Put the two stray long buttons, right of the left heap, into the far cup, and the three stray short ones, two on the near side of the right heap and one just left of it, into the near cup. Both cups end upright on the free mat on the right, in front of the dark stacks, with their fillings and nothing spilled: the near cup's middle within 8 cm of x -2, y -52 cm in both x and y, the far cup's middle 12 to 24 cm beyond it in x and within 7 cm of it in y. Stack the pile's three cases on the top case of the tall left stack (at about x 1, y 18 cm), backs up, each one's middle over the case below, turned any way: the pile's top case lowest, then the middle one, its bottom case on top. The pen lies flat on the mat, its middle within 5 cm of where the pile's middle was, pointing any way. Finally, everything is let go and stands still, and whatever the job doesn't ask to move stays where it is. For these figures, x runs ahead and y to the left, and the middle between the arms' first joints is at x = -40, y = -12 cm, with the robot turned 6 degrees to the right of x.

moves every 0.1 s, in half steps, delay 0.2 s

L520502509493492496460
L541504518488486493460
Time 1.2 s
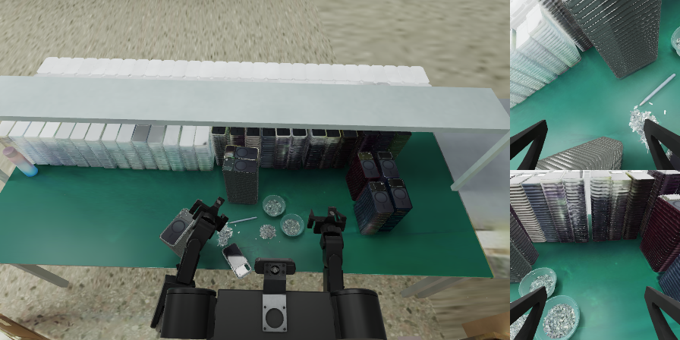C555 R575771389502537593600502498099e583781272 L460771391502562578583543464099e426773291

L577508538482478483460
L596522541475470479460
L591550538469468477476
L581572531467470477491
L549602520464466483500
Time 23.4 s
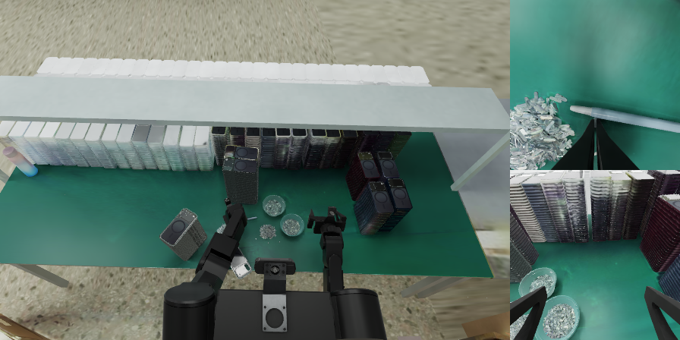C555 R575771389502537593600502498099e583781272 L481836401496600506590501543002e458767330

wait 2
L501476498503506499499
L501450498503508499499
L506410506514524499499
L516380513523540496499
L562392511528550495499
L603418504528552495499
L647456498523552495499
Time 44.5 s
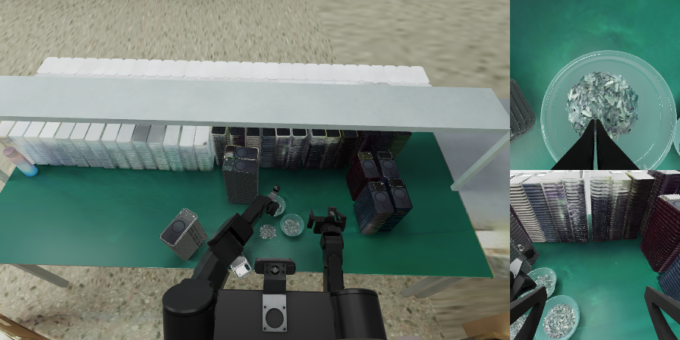C555 R575771389502537593600502498099e583781272 L525827422523591535583500444004e471750349

L519488503
L519488503
L517488502
L517488502
L515466497503508499500
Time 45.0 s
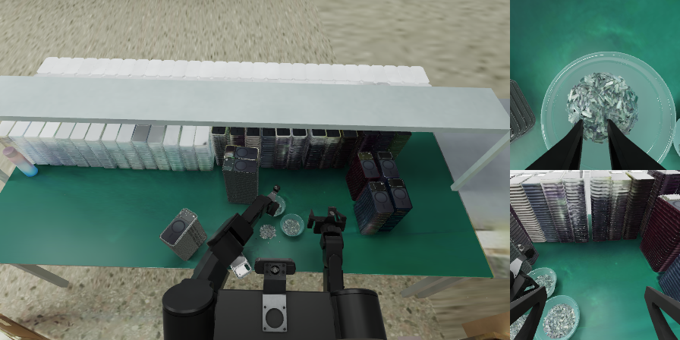C555 R575771389502537593600502498099e583781272 L525827422524590536583500444025e470750348

L511444492502514501500
L495428479506532506500
L467428468508544515500
L460434460507548517500
L473434458508550515500
L479438455507552513500
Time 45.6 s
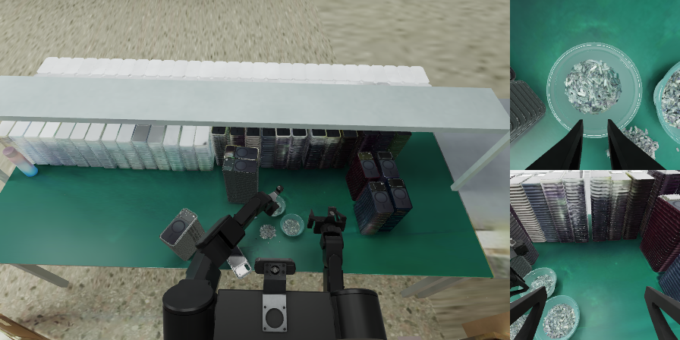C555 R575771389502537593600502498099e583781272 L524817416523593529571505429025e461752347

L474444452506552515500
L462454449505548516500
L461460447505548516500
L458462443506550515500
L457466440506550515500
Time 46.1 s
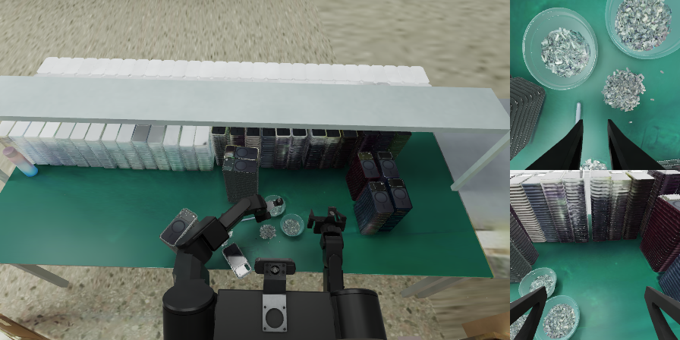C555 R575771389502537593600502498099e583781272 L514808400518597518528513405025e443750345

L454474438507550517500
L455482437505550516500
L458486439505550516500
L456492439504550518500
L456498442504550518500
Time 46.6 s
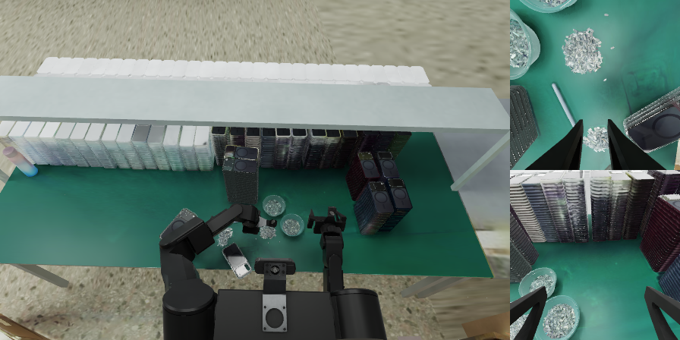C555 R575771389502537593600502498099e583781272 L504806384510599513487514402025e431746344

L457504445504550518500
L457512445505550516500
L458518443505550516500
L461524442502548517500
L465528440500546516500
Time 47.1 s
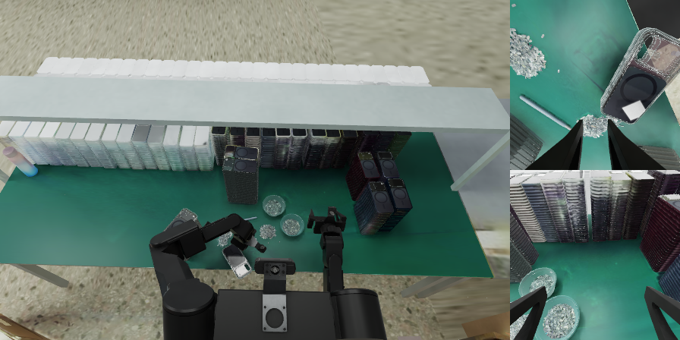C555 R575771389502537593600502498099e583781272 L491810368497599513441509420025e424742343

L475522454499534511500
L483518461498522508500e494486506
L491508479500512504500e497486510
L493496492499508502500
L497484514
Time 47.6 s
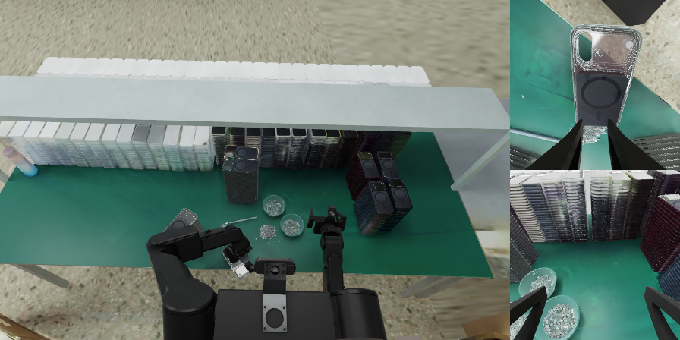C555 R575771389502537593600502498099e583781272 L485817358490598514421501439025e423742342

L497486514
L498488508
L497488510
L498488508
L498488508
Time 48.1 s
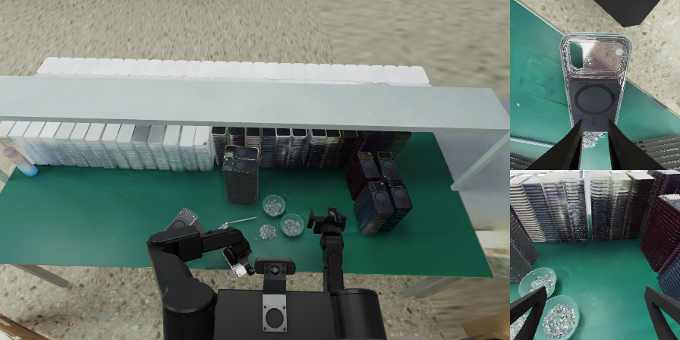C555 R575771389502537593600502498099e583781272 L485818356489599513419499442025e423741343

L498490508
L498490508
L498490508
L498490508
L499490506
L498492508
L501492507
L500492509
L501492507
L501492507
L501492507
L501492507
L501492507503500499540
L501492507503500499540
L501492507503500499540
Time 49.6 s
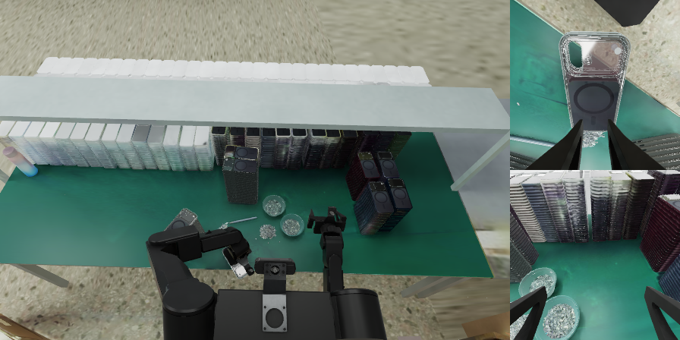C555 R575771389502537593600502498099e583781272 L484818356489599513419499442031e423741343

L501492507503500499540
L502492505503500499531
L502492505501500498516
L503494504
L502492505
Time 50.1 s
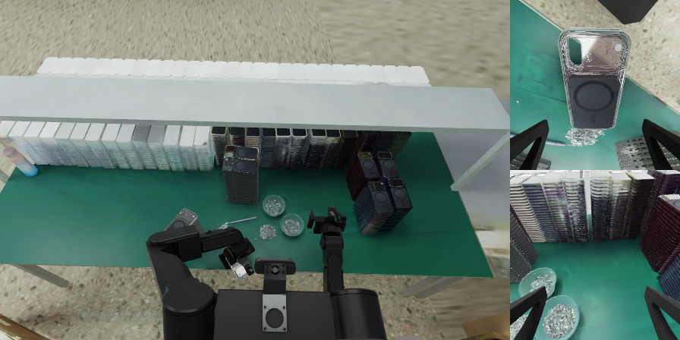C555 R575771389502537593600502498099e583781272 L484817356488598514419499442097e423741343

L501492507
L501492507
L501492507
L501492507
L502514505504502497500
L501536503503504499500
L498552492
L500560491497504501500
